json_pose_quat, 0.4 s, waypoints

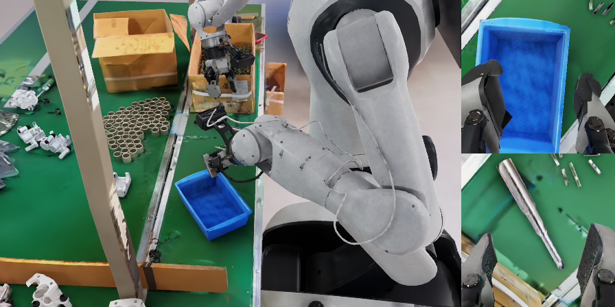R 311 -205 143, -28 40 -87, 67 74 12, 71. L 278 130 159, 46 -50 -73, -74 -67 -1, 56. Camera 138 959 911, 10 -75 -65, -99 -13 0
{"right": {"position": [0.311, -0.205, 0.143], "rotation": [0.206, -0.334, -0.909, -0.143], "gripper": 0.071}, "left": {"position": [0.278, 0.130, 0.159], "rotation": [0.145, 0.850, -0.378, 0.338], "gripper": 0.056}}

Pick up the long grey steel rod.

{"right": {"position": [0.297, -0.201, 0.134], "rotation": [0.210, -0.239, -0.944, -0.090], "gripper": 0.067}, "left": {"position": [0.261, 0.119, 0.151], "rotation": [0.155, 0.841, -0.403, 0.327], "gripper": 0.053}}
